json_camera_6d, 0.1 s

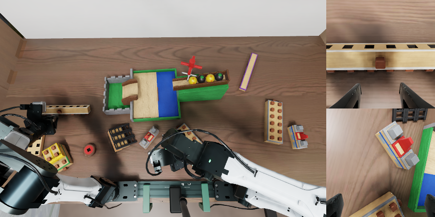R 18 142 653, -42 8 91, -25 -97 -3, 77. L -471 39 770, 0 -40 92, 100 -2 -1, 39. Camera 806, -2 -34 -94
{"right": {"position": [0.018, 0.142, 0.653], "rotation": [-0.874, 0.241, -0.421, -0.251, -0.967, -0.033], "gripper": 0.077}, "left": {"position": [-0.471, 0.039, 0.770], "rotation": [-0.020, -0.918, -0.395, 1.000, -0.016, -0.012], "gripper": 0.039}}

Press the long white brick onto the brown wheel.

{"right": {"position": [0.018, 0.142, 0.653], "rotation": [-0.874, 0.241, -0.422, -0.252, -0.967, -0.032], "gripper": 0.077}, "left": {"position": [-0.471, 0.033, 0.780], "rotation": [-0.017, -0.918, -0.396, 1.000, -0.012, -0.013], "gripper": 0.039}}
